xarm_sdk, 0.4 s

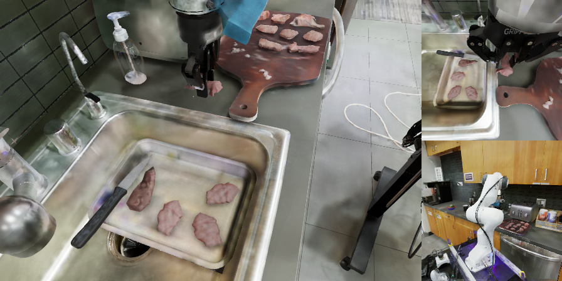R 520 459 70, 2 0 -100, 23 -97 1, 34. Camera 252 797 422, 39 -49 -78, -83 -56 -7
arm.set_servo_cartesian([519.6, 459.2, 69.5, 179.5, -0.9, 13.5])
arm.set_gripper_position(328)

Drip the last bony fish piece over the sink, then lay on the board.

arm.set_servo_cartesian([526.7, 374.5, 82.1, 180.3, -1.5, 14.6])
arm.set_gripper_position(0)
